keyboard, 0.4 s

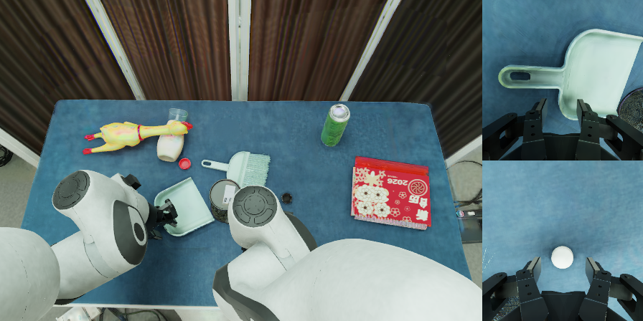R 13 830 129, 0 100 0, -18 0 -98, 55. L -199 822 155, 23 97 -1, 77 -18 61, 38. Camera 873, -1 93 38, 100 1 0

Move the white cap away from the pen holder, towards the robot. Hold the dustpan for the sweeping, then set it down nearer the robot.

R> d1 f18 w1 L> f17
